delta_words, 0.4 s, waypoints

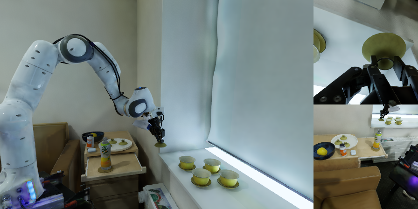R 17 357 1082, 31 92 23, -60 0 80, 28. Camera 558, 0 13 99, 100 1 0

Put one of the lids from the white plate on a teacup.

R right 145 up 9 near 123 cw 15 close 28
